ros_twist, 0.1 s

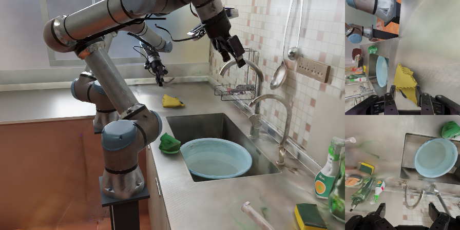R 376 -333 431, 51 0 -86, -1 100 -1, 88. L 381 616 107, 1 -82 -57, -2 57 -82, 43. Camera -75 -1131 621, 27 88 -38, 96 -29 0

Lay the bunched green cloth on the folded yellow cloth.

right_twist: {linear: {x: 0.000, y: 0.000, z: 0.000}, angular: {x: 0.00, y: 0.00, z: 0.00}}
right_gripper: {position: 0.088}
left_twist: {linear: {x: -0.093, y: 0.089, z: 0.157}, angular: {x: 0.49, y: 0.13, z: 0.82}}
left_gripper: {position: 0.051}
